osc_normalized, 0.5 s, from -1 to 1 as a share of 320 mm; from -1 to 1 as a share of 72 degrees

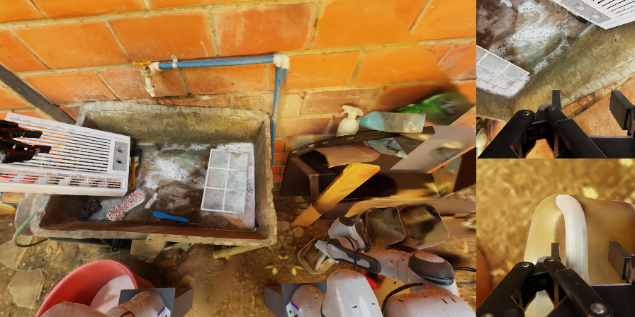R 192 -562 -398, -40 7 -92, 69 68 -24, 55. L 469 530 426, 42 -40 -82, 76 64 8, 56. Camera 143 8 950, 46 -5 -89, -3 -100 5

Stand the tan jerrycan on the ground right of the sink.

[0.055, -0.043, 0.250, 0.001, 0.000, -0.002, -0.25, 0.000, 0.000, 0.000, 0.000, 0.000, 0.000, -0.23]
